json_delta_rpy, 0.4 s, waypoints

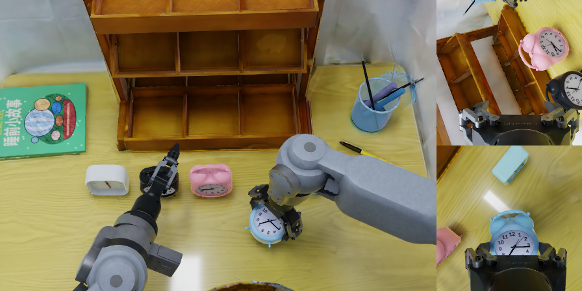R 381 -90 54, -2 11 -99, -74 -67 -6, 85. L 468 112 179, 88 -24 -41, -30 41 -86, 101. Camera -1 20 1167, 45 0 -89, -1 -100 0

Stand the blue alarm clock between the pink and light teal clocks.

{"right": {"position": {"x": 30.3, "y": 3.6, "z": 33.0}, "rotation": {"roll": -12.3, "pitch": -23.8, "yaw": 12.5}, "grip": 0.43}, "left": {"position": {"x": 0.0, "y": 0.0, "z": 0.1}, "grip": 1.00}}
